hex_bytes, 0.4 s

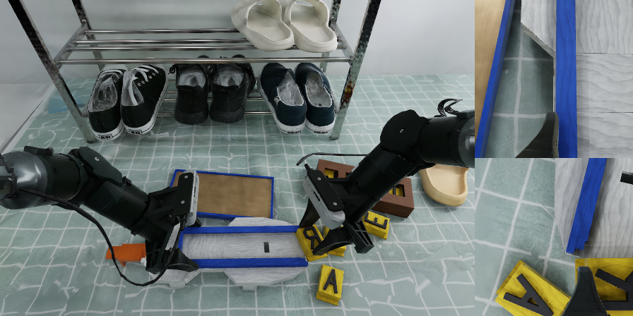R 128 457 251, -48 86 -16, -27 3 96, 47. L -80 468 243, 55 83 1, 1 0 -100, 74. Camera 527, 0 72 69, 100 0 0

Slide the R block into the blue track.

8487FC833745800967F4F800800800800800800785
